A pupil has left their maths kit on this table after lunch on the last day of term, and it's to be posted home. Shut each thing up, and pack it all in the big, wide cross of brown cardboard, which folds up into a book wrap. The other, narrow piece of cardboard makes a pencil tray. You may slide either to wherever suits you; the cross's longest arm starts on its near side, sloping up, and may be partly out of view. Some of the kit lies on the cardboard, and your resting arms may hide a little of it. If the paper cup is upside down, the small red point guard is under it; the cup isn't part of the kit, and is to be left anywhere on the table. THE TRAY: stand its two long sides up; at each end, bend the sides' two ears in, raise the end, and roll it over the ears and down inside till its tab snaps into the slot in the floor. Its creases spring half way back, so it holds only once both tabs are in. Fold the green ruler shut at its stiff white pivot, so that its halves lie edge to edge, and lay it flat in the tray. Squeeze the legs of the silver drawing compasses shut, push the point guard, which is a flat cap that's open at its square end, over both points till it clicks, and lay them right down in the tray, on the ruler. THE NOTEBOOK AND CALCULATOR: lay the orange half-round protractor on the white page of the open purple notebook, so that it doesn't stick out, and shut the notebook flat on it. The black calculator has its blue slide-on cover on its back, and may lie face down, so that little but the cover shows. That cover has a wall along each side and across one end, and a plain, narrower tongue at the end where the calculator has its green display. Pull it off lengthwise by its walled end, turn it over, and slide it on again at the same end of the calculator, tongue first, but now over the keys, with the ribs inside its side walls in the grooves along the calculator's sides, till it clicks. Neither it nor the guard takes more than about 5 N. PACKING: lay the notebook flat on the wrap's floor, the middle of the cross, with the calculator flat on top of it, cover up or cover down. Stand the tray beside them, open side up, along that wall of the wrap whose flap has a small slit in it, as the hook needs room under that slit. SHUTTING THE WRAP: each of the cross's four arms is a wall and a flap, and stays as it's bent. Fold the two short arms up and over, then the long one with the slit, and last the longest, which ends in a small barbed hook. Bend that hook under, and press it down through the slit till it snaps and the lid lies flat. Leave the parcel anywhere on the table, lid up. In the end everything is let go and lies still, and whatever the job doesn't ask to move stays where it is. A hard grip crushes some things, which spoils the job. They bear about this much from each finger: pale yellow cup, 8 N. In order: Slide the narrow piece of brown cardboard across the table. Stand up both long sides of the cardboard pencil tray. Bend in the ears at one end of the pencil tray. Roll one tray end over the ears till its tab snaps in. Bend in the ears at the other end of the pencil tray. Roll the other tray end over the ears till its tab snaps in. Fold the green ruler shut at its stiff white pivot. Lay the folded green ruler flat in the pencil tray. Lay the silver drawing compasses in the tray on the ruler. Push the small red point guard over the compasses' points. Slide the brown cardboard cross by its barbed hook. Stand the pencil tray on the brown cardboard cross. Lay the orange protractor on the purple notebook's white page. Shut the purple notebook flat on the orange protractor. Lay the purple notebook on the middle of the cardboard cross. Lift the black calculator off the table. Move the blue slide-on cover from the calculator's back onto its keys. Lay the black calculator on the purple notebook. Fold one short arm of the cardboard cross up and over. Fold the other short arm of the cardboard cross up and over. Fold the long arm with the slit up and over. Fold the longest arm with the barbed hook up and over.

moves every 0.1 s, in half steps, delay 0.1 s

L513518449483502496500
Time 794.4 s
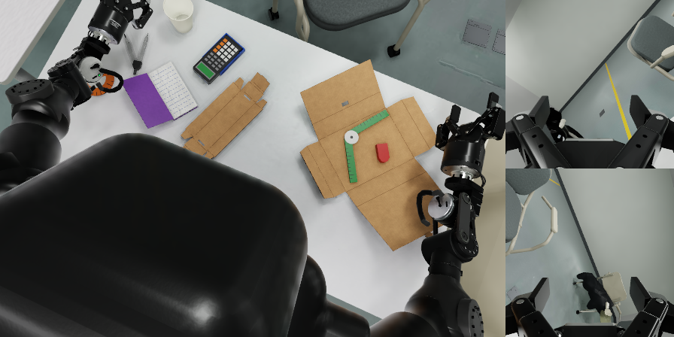C580 R617705326531511594538408498088e573669217 L428714405537499593441422523088e400673301

L528536400465504495500
L526546359454504493500e363466420
L527550341449504493500e385464420
L531554335448504494500e413468426
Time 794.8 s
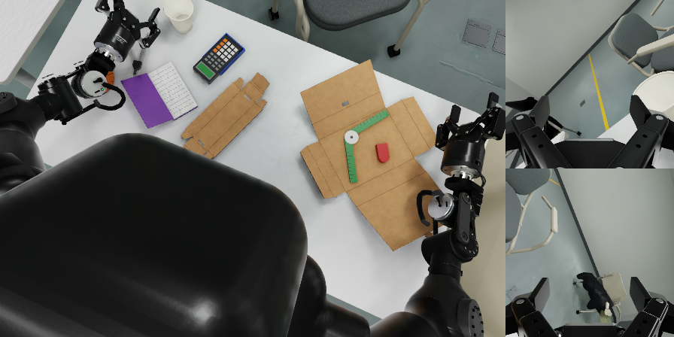C580 R617705326531511594538408498088e573669217 L435721386539519590438433541088e384670292

L530552349452502494500
L526546366456500494494
L527544372458498493494
L528544374459498495494
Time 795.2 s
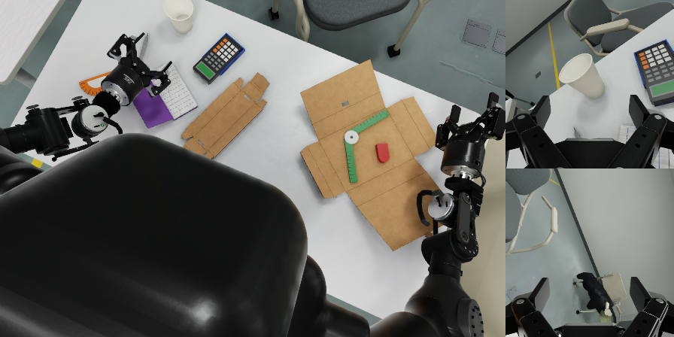C580 R617705326531511594538408498088e573669217 L442730357541545579435453560083e374666281

L530544373459498495500
L530542375459496495500e494514444
L532542374457494496500e502524436
L535544366456494494500
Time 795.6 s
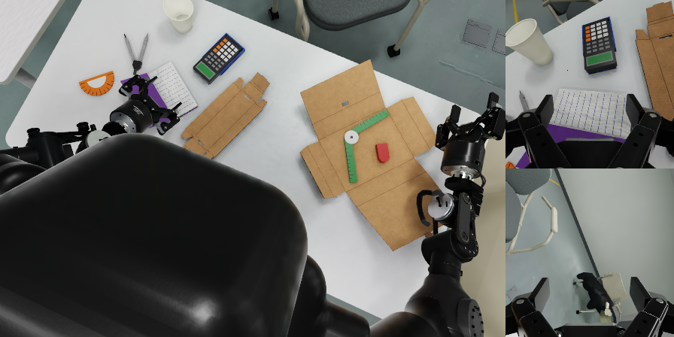C580 R617705326531511594538408498088e573669217 L447738335540563566433471568080e372667274

L537542370456492494500
L536542373457492496495
L538538374459492495495e526532433
L523522425475496497500e518520449
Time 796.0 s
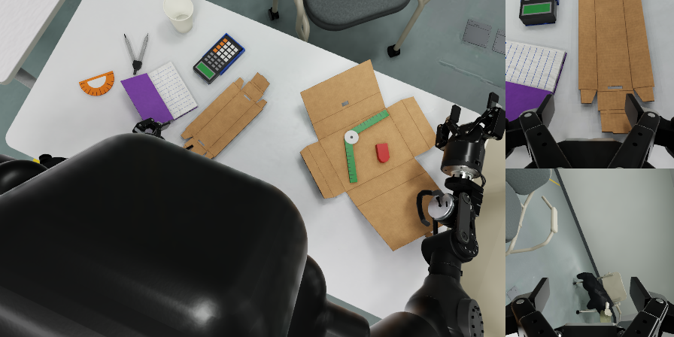C580 R617705326531511594538408498088e573669217 L454748306539581544429496570076e374671264

L510506472490498498500
hold
hold
hold
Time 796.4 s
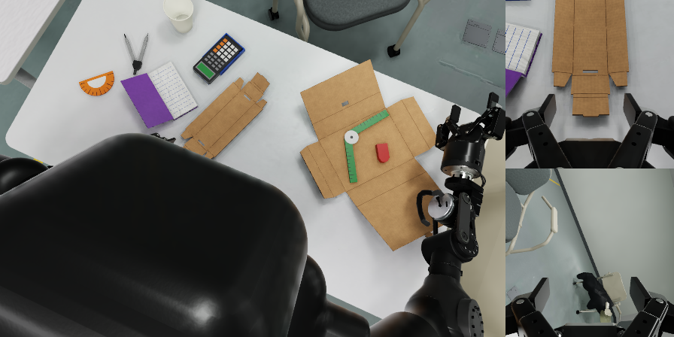C580 R617705326531511594538408498088e573669217 L455749303539583540428500570076e376673260

L502514499
L501526497
L499528498
L500516500e510508483
L503512501e510508478
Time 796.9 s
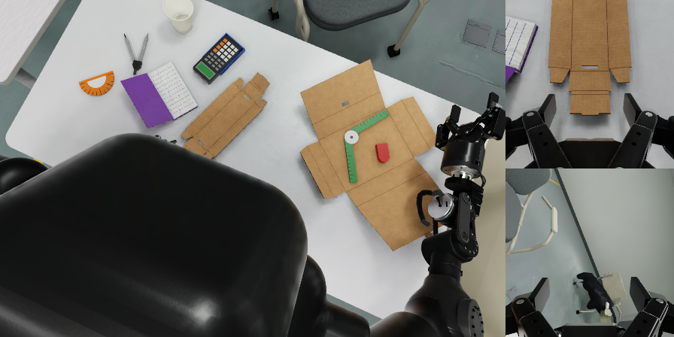C580 R617705326531511594538408498088e573669217 L455753303539583540428500570076e377674259

L500516496
L498516496
L498512501
L502512499
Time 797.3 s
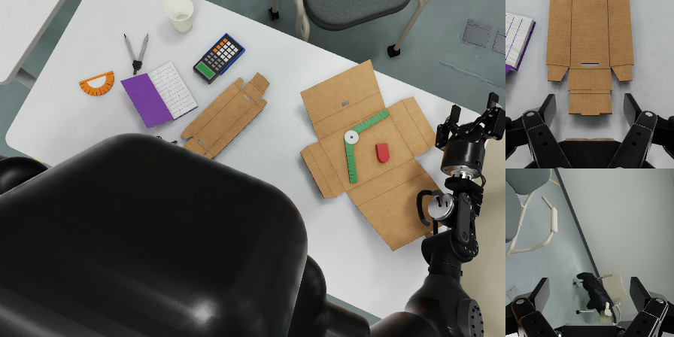C580 R617705326531511594538408498088e573669217 L455756302539583540428500569076e379676256

L502514499e510508487
L502510499e509506485
L498506496
hold
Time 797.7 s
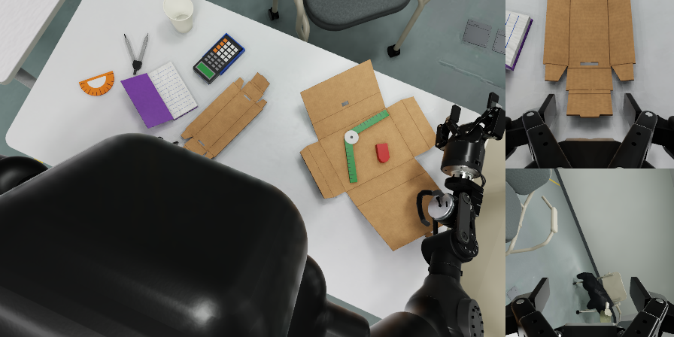C580 R617705326531511594538408498088e573669217 L456757302539583540428500570076e380676255

L498502501501498502464
L498502501501498502464
L500502500500500500476
L498502501500500500493
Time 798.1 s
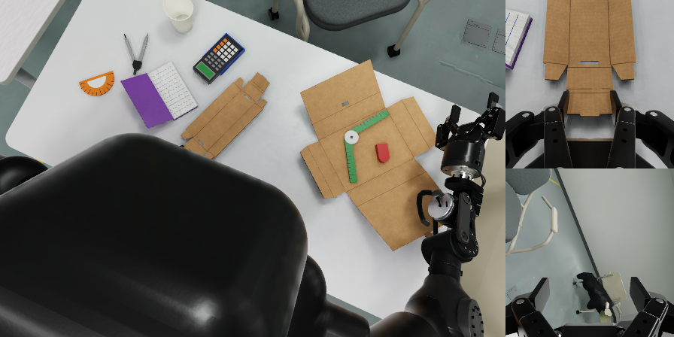C580 R617705326531511594538408498088e573669217 L456758302539583540428500569047e380677255

L499500503500500500493
L499500503501500502493
hold
hold
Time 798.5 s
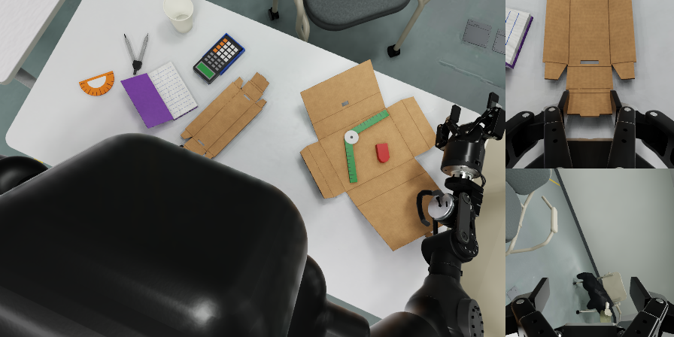C580 R617705326531511594538408498088e573669216 L455758303538583541428499569047e380676255

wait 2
R466514492492498506494 L498500496499508498490
R432526483480494510494 L495500493500514500490
R418532475477492512490 L487500495503520501490
R421530477479492511493 L490500491500524500490
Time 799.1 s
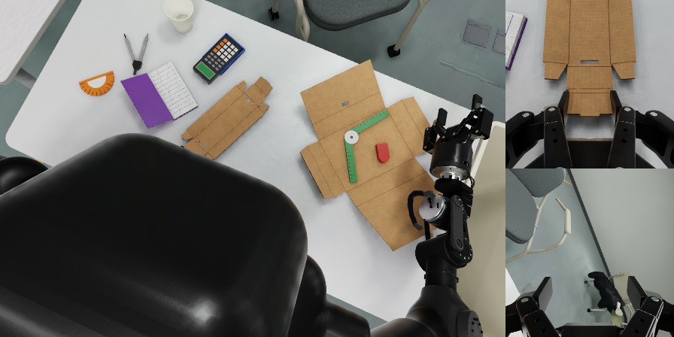C580 R609709324528521594543410507082e573669211 L456758301542583538433500574047e378675257

R419532477479492513490 L484502492501528502490
R419532477478492514494 L482502492503532501490
R419532477478490514490 L482502494502536504490
R419530477479490513493 L481500497502538504490
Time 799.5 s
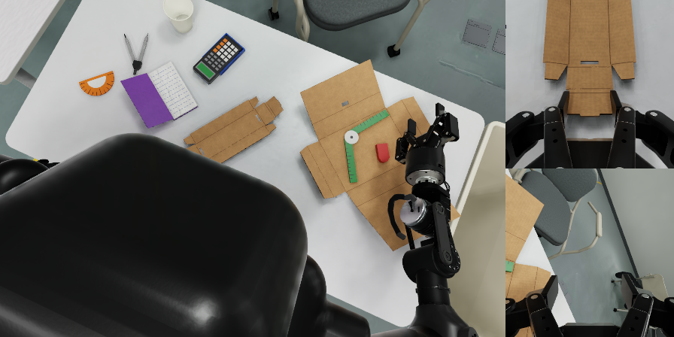C580 R590716319519540590551418526069e573669204 L454758298550583526453501588047e373670265

R421530477479492513490 L486500502503540501490
R419530477479492513493 L488502503503542501490
R417530478479490513490 L496500510503542503490
R415532479479490513493 L500500515503542501490
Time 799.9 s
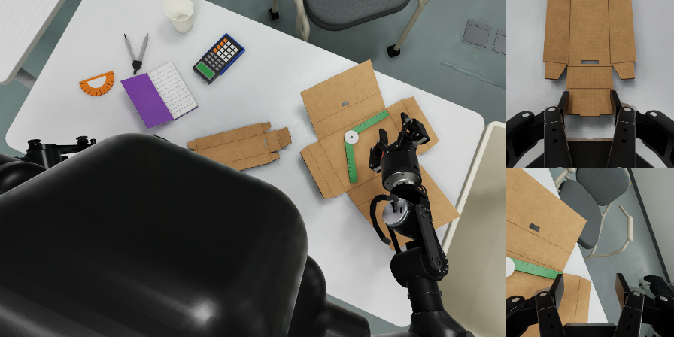C580 R574723314509555583556428541057e573670203 L453758296556583509482501598047e372666275

R415530479480492515490 L509498522503542501490
R412528482480492515493 L512500530503540501490
R415528483480490515491 L525496535504540498490
R414528481480490515494 L531498537504538500490
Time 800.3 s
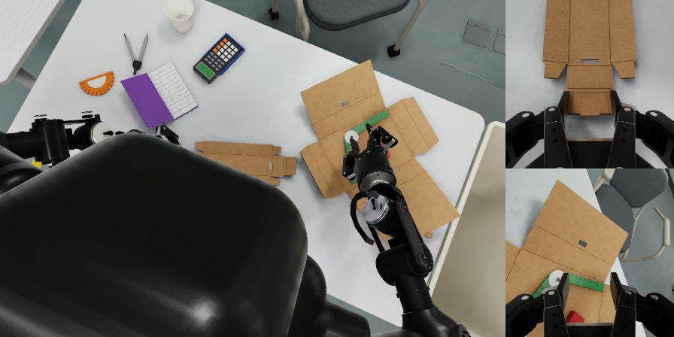C580 R557730309499568573560442555046e571671205 L455758299555583492513501599047e376666286

R416528481480490515490 L540496540504534498490
R412526482481490517493 L542496539501532497490
R415526483481490517490 L544496538502530499490e556496568
R414528481481490517493 L544496538504526498490e559490569
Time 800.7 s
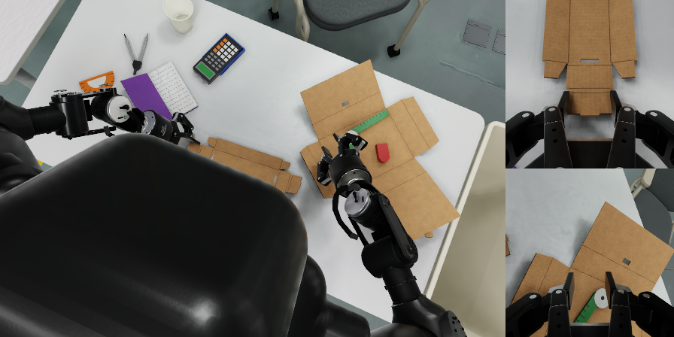C580 R542735305488576563561455565036e569673208 L461759304552583480534501594047e384667295

R416528481482490514490 L543490545506522498490
R414528481482490514493 L539492538502518499490
R414528481481490517490 L525496518499510498490
R414528481481490517493 L513498505e516486522
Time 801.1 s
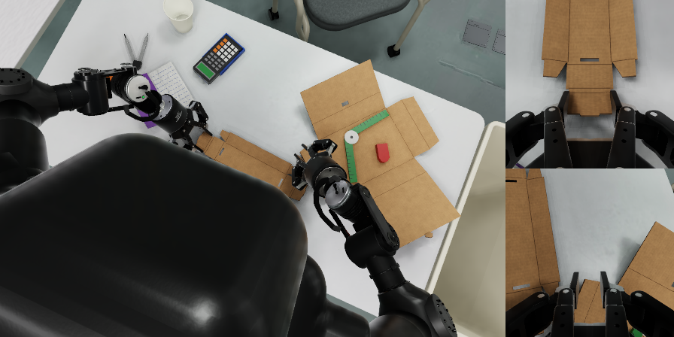C580 R525741301475582551560472575025e565676214 L468758310549583474547500588047e393666305

R416530481481490517490 L502502499500500500521e509480522
R414528481481490517493e483502544 L501496513504500500521
R414528481483490516491e485498547 L499462509502500499515
R421528483484490513494 L496430502
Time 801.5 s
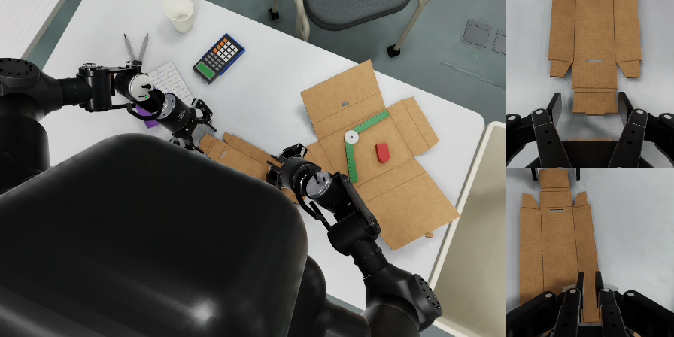C580 R508748296461585537557491582013e560677221 L469757310550583473548500588066e395664308

R452516489490494508500 L496450506e483454522
R480502500 L497484508e499472518
L499498507
hold
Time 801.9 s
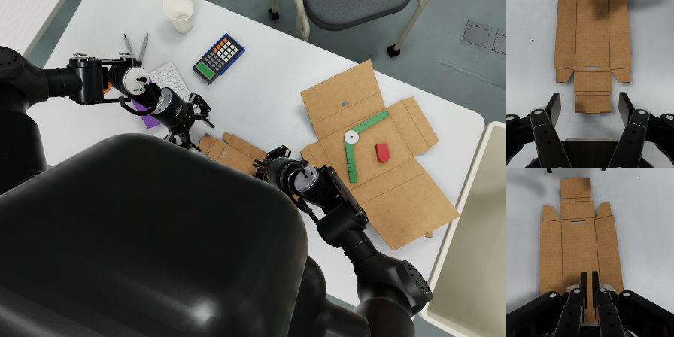C580 R500751294457585531555498584008e557678225 L469749311550583473548500588067e392658310

hold
hold
hold
hold
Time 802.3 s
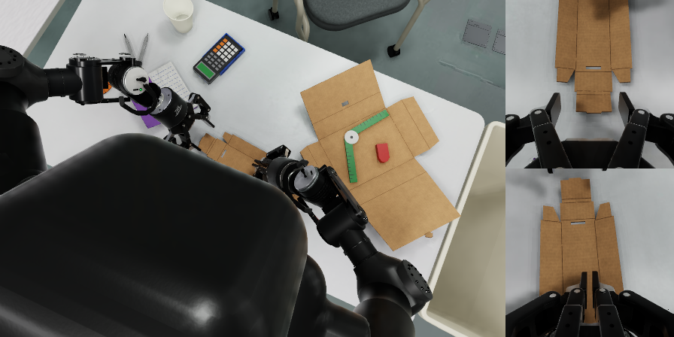C580 R500751295456585531555498584008e557678226 L469749311550583473548500588067e392658310

hold
R499508498 L530500494501500508496
R498514496 L558500489501500519500
R498518494 L577492483501504517500
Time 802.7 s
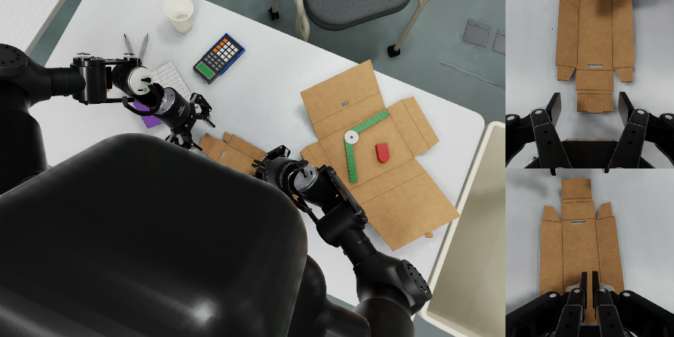C580 R500751294456585530554498584008e557678226 L471750311545586474547502588065e395658311

R498518494e510492513 L579492482500506515493e589492537
R500518494e511490517 L577496483501504517494e601486534
R511518500 L580492495504504516500
R508512499 L573494489504504516494
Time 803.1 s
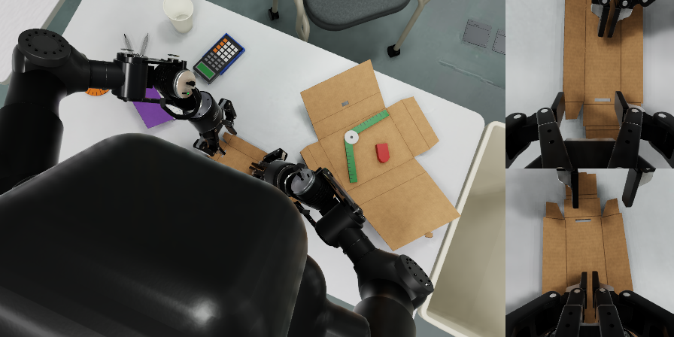C580 R499755293456584530554498584008e558677227 L485750308532591474547509588058e412658317

R503504501 L563498485502504514494
L554496484501504513500e588480504
Re510490513 L543498489500502511500e579474502
Re512490514 L535494501502504506500
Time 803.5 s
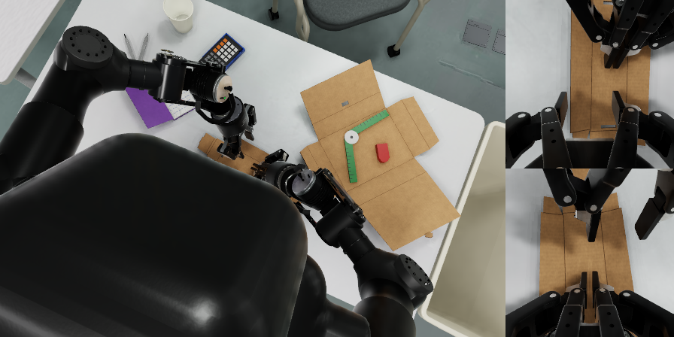C580 R498756293456584530554499584008e558677228 L495750305522594474547514587052e428657318

R510500502 L521506498
L509516496
L505518496
L502512495e520486500
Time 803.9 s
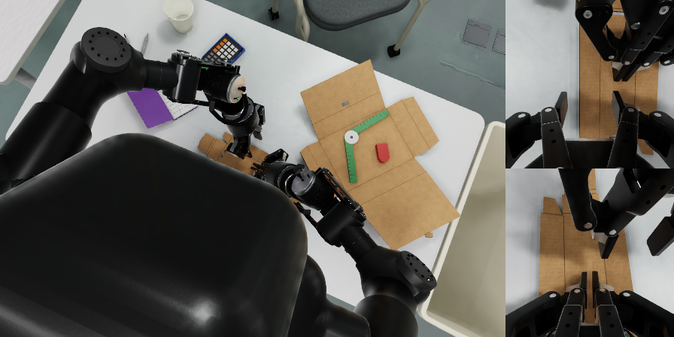C580 R499756293456585530554498584008e559676229 L499751306520595474548513587052e435655317

L500510496e520480502
Re509490511 L507504506
Re510490513 L505510502
R503500503 L501512497
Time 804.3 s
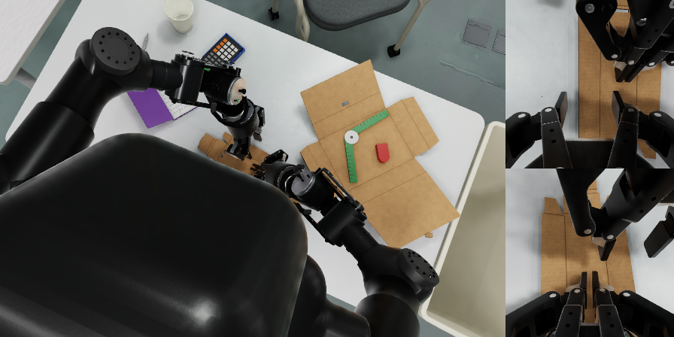C580 R499756293456585530555498584008e560675230 L499753305520595474548514587052e438654317

L500512494
L499508498e511494500
L499504498e511492500
L505498502
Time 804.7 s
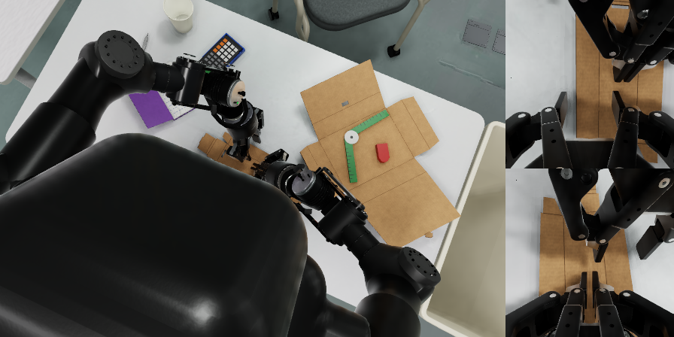C580 R499756293456585530554498584008e560675230 L498755305520595474548514587052e439654317

hold
hold
R500502500
R500504500
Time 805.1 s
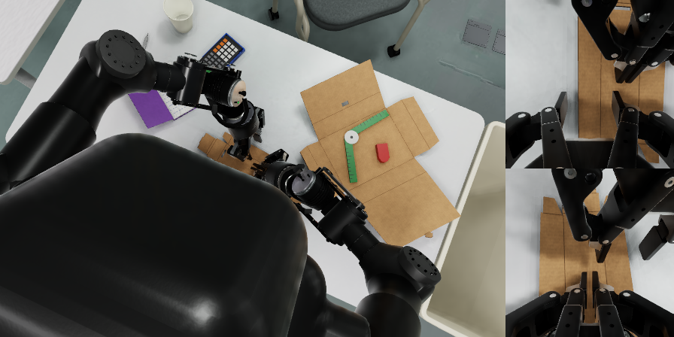C580 R499756293456585530554498584008e560674230 L499755305520595474548514587052e439654317

R498504501
R497504499
R496504500
R496506500
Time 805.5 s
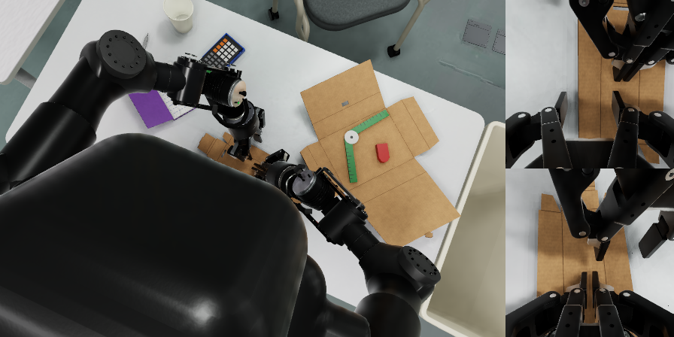C580 R500757293457585530555498584008e560674231 L499755305520595474548514587052e439654317

R496506500e501494513
R496504500e504492514
R501502502
R502504499
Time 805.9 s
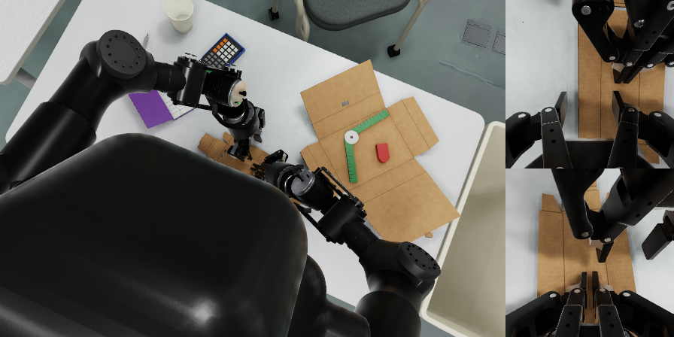C580 R499758293456585530554498584008e560674232 L499755305520595474548514587052e439654317

R500506500
R500506500
R496506500
R495504498
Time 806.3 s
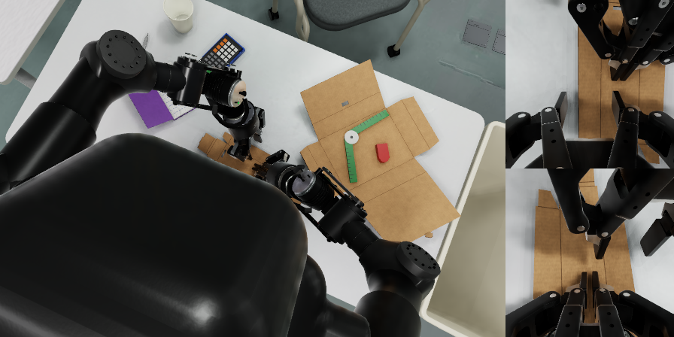C580 R500759294456585531555498584008e560674232 L499755305520595474548514587052e439654317

R500500500
hold
hold
hold
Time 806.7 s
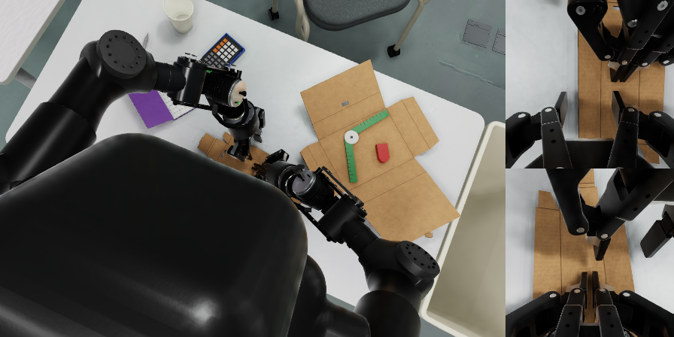C580 R500759294456585530554498584008e560674233 L499755305520595474548514587052e440654317

hold
R500502500 L500506500
L499510498
R498502501 L500514496
R500504500 L501514497
R500504500 L498512496
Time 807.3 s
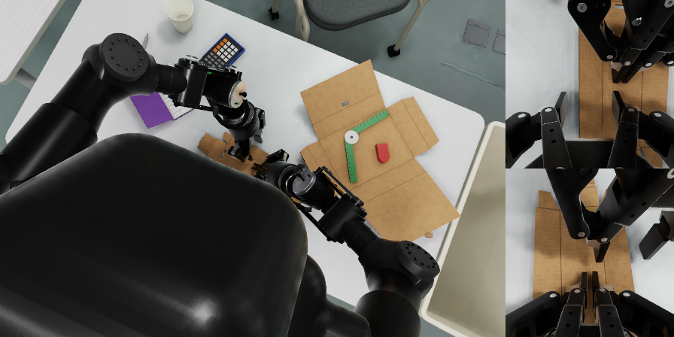C580 R500759294456584530554498584008e560674233 L499757305520595474548514587052e440655316

R499504498 L498506496
R499504498
R499504498
R499504498
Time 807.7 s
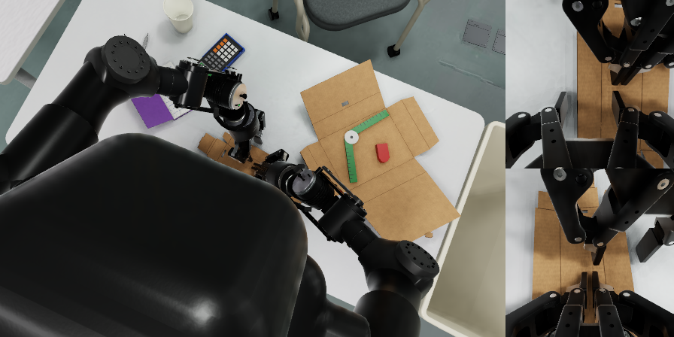C580 R499759294456584531554498584008e560674233 L499758304520595474548514587052e441656315

R501504497
R501504497
R501504497
R501504497
R501504497 L500504500
R501504497 L500504500
R501504497 L500504500
R501504497 L500506500
R501504497 L499506498
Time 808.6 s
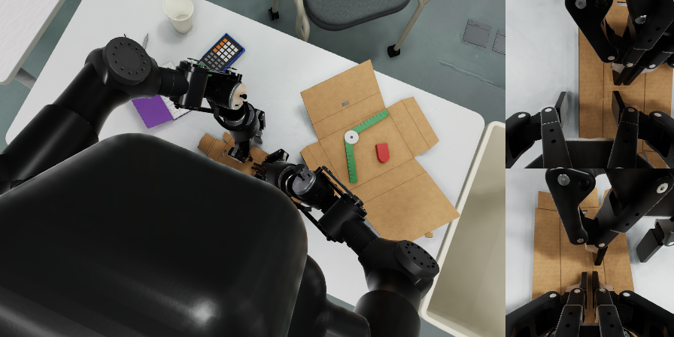C580 R499759294456584531554498584008e560674233 L499759305520595474548514587052e441656315

R501504497 L498506496
R501504497 L499504498
R501504497 L499504498
R501504497 L500500500
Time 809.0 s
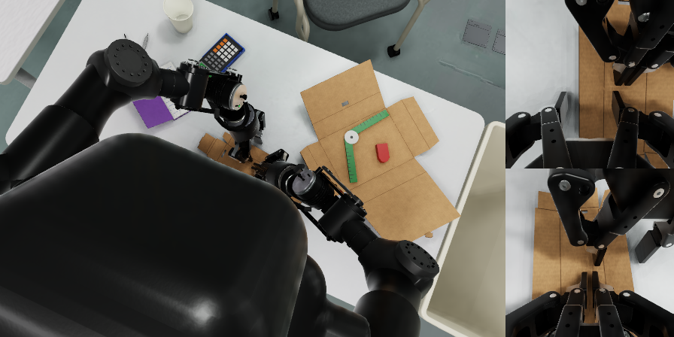C580 R499759294456584531554498584008e560674233 L499759305520595474548514587052e441657315

R501504497
R501504497 L500498500
R501504497 L500496500
R501504497
R501504497
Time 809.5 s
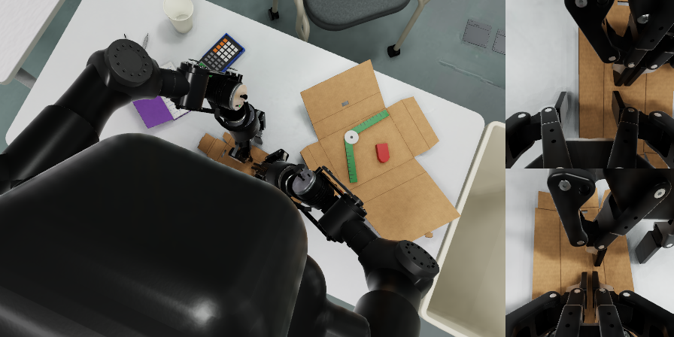C580 R499759294456584531554498584008e560674233 L499759304520595474548514587052e441657315

R501504497
R501504497
R501504497 L494498496
R501504497 L490498491
R501504497 L491498489
R501504497 L493498488
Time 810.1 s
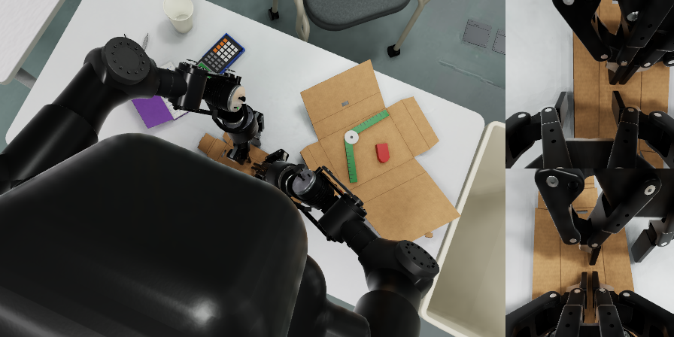C580 R499759294456584531554498584008e560674233 L498759303519595474548514586052e440656315

R501504497 L495494489
R501504497 L494492492
R501504497 L495488493
R501504497 L494486490e498482510
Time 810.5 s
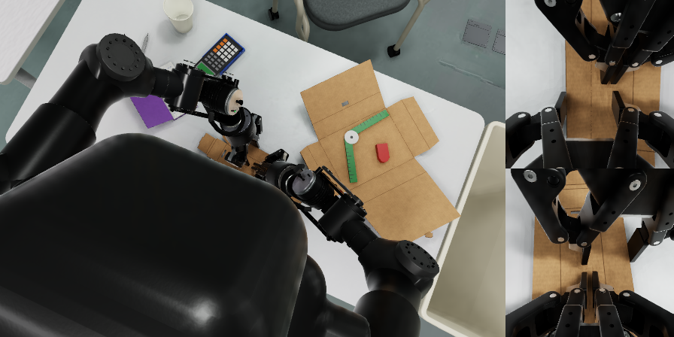C580 R499759294456584531554498584008e560674233 L497758302520595475548513587052e438655316

R501504497 L491488484e499482509
R501504497 L490490480
R501504497 L492480482512500493513
R501504497 L495468483524500486513
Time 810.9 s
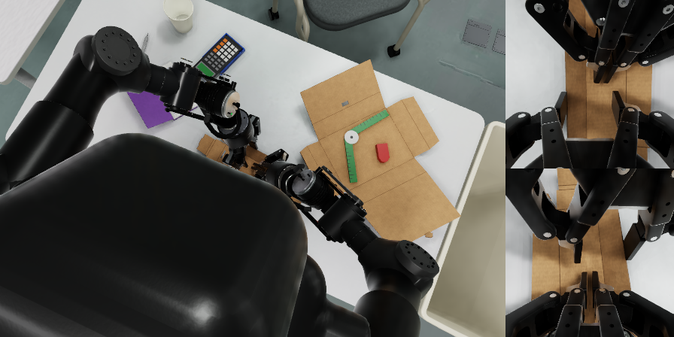C580 R499759294456584531554498584008e560674233 L496755300521595478548510587054e436653318

R501504497 L492476480526500485516
R501504497 L486494476524500486509
R501504497 L488504477512500493505e498500501
R501504497 L486504478508500494509e509496501
